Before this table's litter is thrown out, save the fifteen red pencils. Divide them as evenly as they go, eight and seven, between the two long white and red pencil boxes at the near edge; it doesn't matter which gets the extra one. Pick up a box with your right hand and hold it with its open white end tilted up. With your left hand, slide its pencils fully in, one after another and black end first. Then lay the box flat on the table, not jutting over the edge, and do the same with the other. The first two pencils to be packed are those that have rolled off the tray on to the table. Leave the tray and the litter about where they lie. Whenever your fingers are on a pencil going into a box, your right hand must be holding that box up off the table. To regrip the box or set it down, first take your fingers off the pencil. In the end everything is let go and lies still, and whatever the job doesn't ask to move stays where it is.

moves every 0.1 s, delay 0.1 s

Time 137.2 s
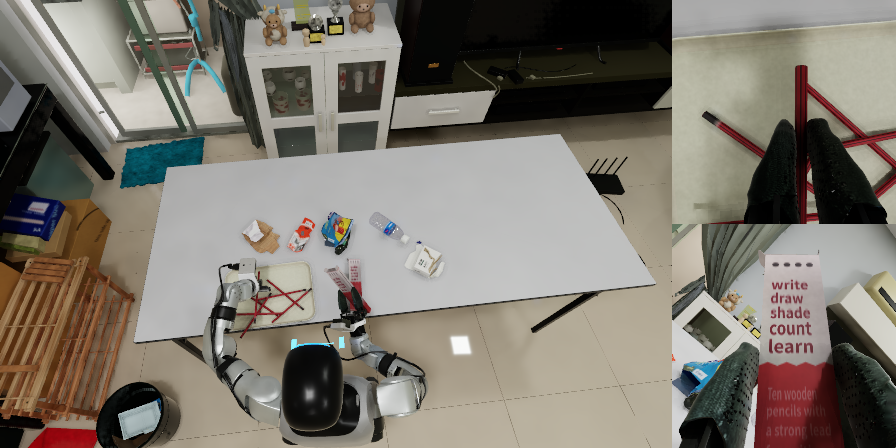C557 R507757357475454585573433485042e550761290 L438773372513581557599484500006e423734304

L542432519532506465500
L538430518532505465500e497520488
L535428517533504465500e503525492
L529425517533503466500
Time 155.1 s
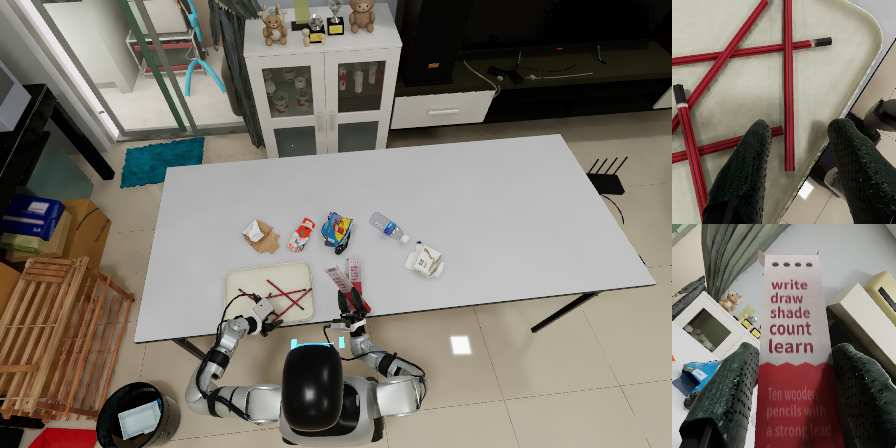C557 R507757357475454585573433485042e550761290 L452789345553571546566499425034e415743282

hold
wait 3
L504499505497500507500
L507499509494499516500
L509506508491499518484
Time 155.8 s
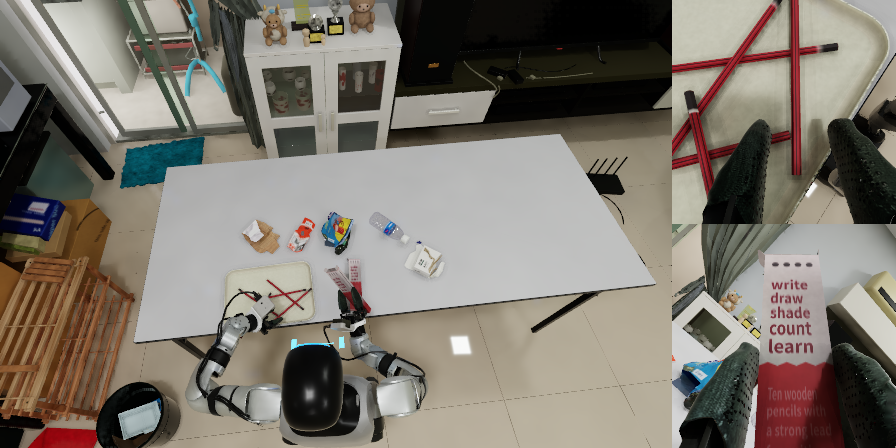C557 R507757357475454585573433485042e550761290 L453786349548574546566504425034e417743285

L506517502488498516484
L505523503487498514491
L504525506487498514500
L500524504489498512500
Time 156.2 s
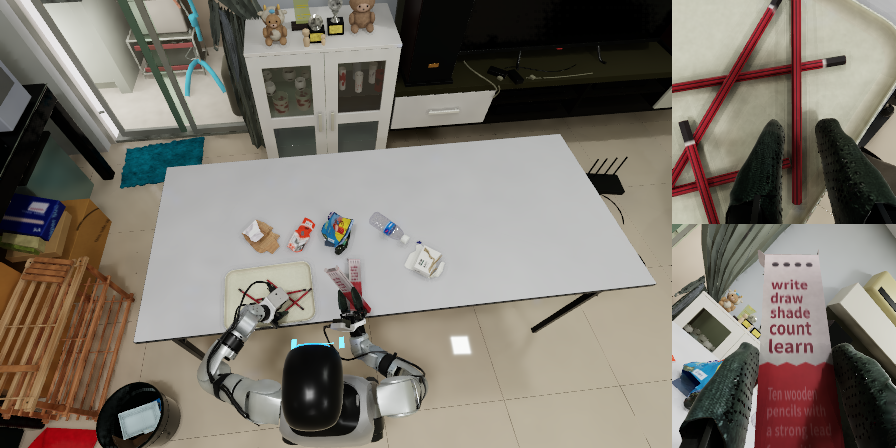C557 R507757357475454585573433485042e550761290 L458791352535586537566505425018e421744296

L497521500492498510500
L496515498495499506500
L498510500498500503500
L498506501
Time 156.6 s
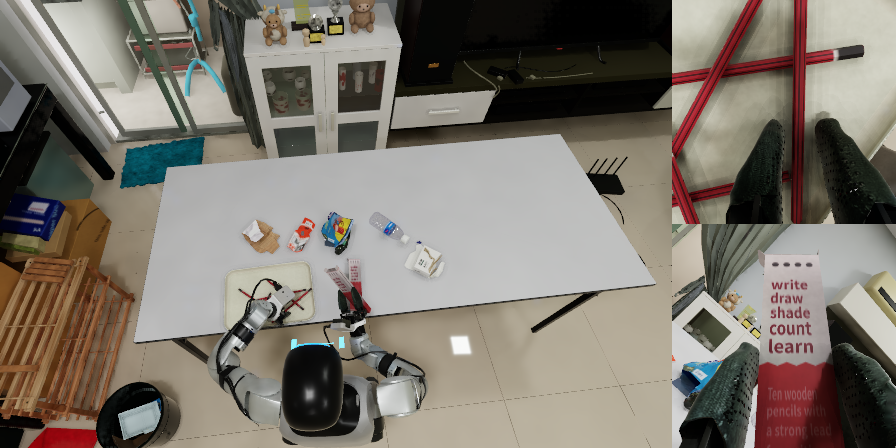C557 R507757357475454585573433485042e550761290 L458796352529591531567504426018e425745301

L499506499
L499506498499500502483
L499506498499500502483
L501506496498501501494
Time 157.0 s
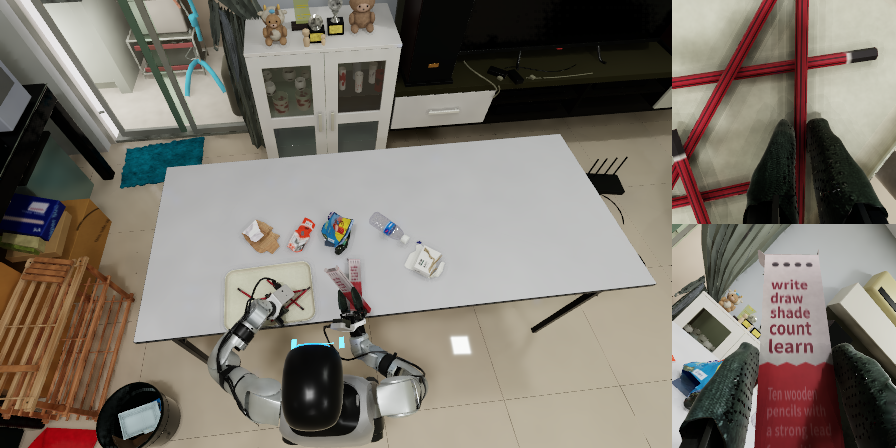C557 R507757357475454585573433485042e550761290 L457796353527590533568506427005e425745301

L501506495
L501506495
L501506495
L501496496500501498506
L501486496503501495500
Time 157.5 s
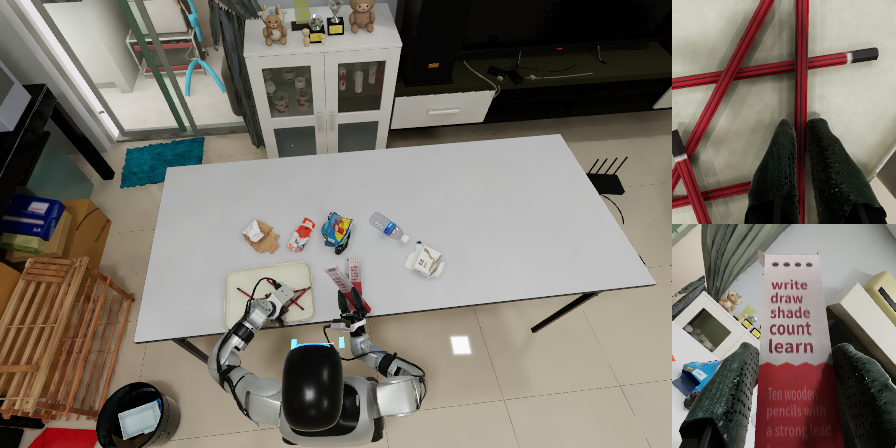C557 R507757357475454585573433485042e550761290 L456796353527590533567507426005e424744299

L503466497509502488500
L506446503516503483500
L508434509521510488500
L510430514524516494500
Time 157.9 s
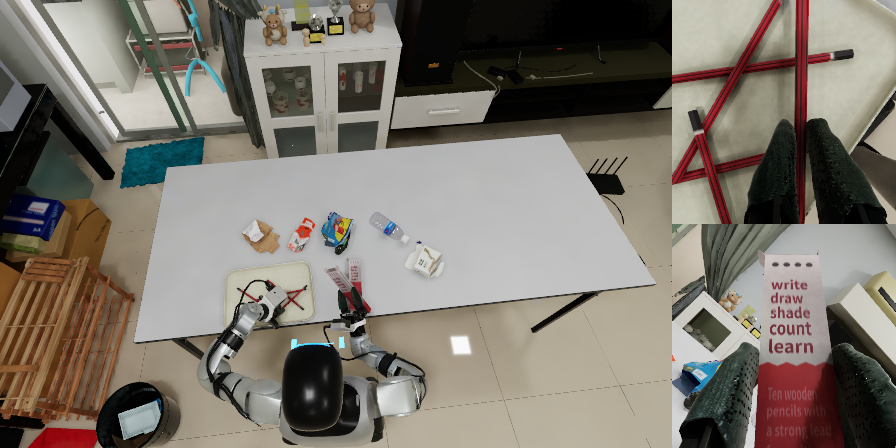C557 R507757357475454585573433485042e550761290 L455786351537584540567506426005e419741295

L508439516525523508500
L505449518525526518500
L501458519524526525500
L499466517522525527500
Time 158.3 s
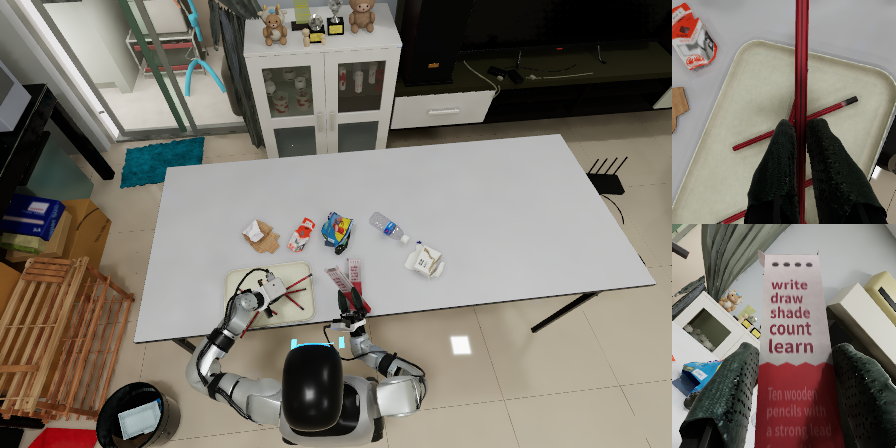C557 R507757357475454585573433485042e550761290 L457763358542574553539539416005e416732294

L498467517522525528500
L498465519523525528500
L501463521523525527500
L504462522524525526500
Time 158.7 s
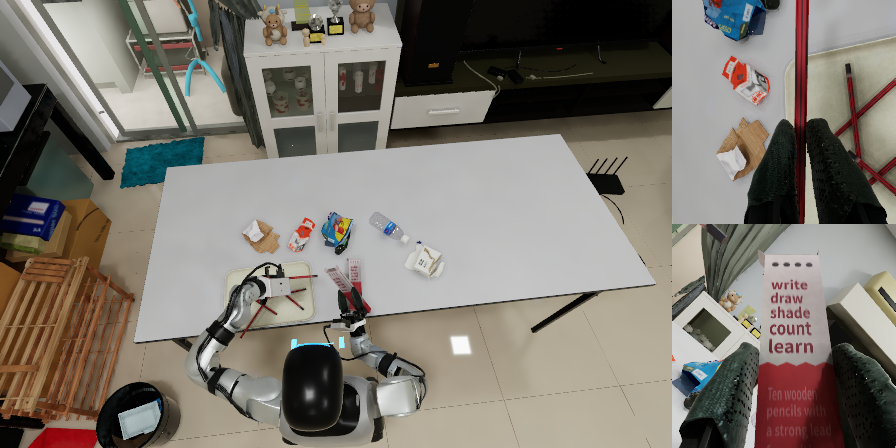C557 R507757357475454585573433485042e550761290 L457752363537571560501564423005e417727297

L509460523524526524500
L511458524525527523500
L516456525525528521500
L519456526525528520500
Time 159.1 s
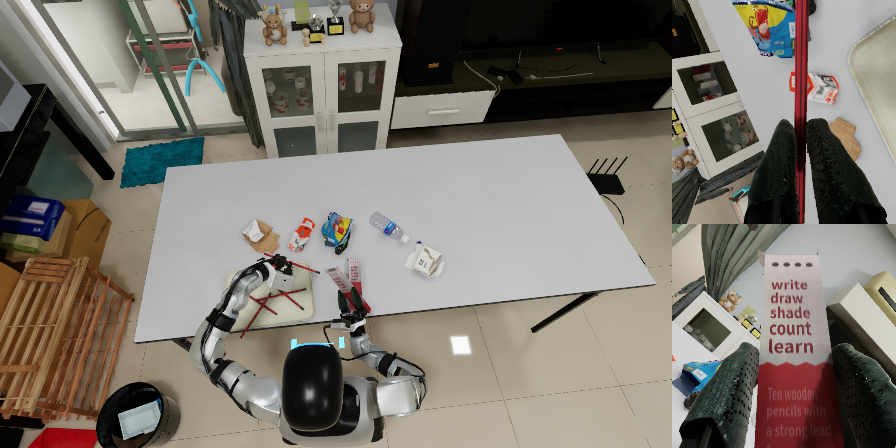C557 R507757357475454585573433485042e550761290 L463735372541561568455579457005e423722305

L522456527524529519500
L522456527524529518500
L524472518521526516500
L524490509516522515500
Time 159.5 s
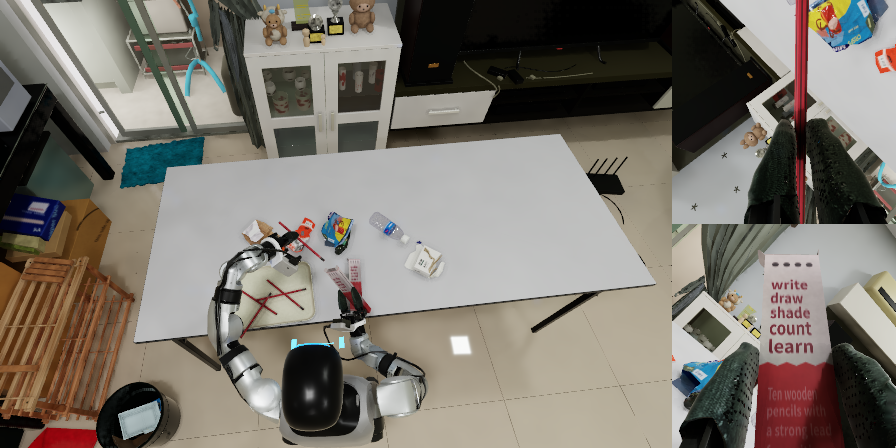C557 R507757357475454585573433485042e550761290 L471719381553549569434575498005e432715313

L520506499509514510500
L516511494504507506500
L509507494502502502500
L511495495503503499500
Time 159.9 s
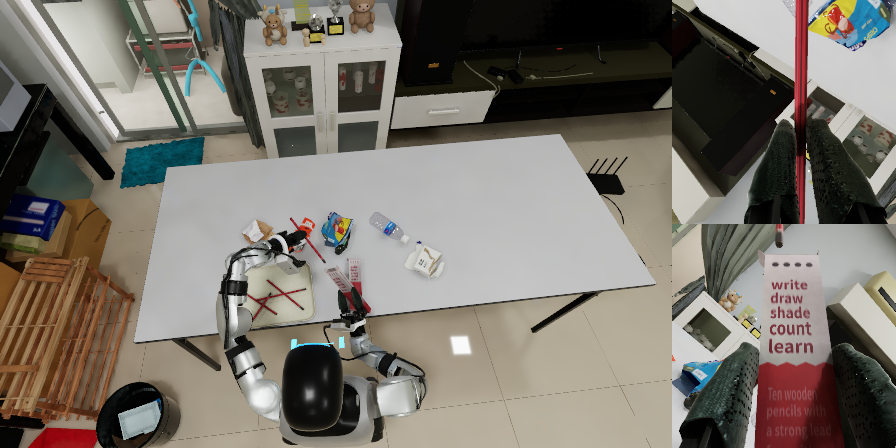C557 R507757357475454585573433485042e550761290 L476722382557549566426565515005e437712316

L507492498502502498500
L504494499
L504495499
L504495499
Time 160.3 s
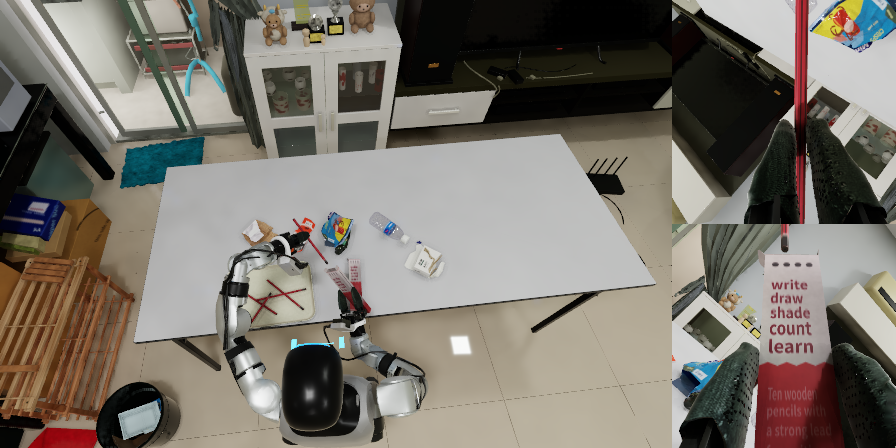C557 R507757357475454585573433485042e550761290 L478722382558548565426566517005e437713316

L503495499
L502496499
L502497499
hold
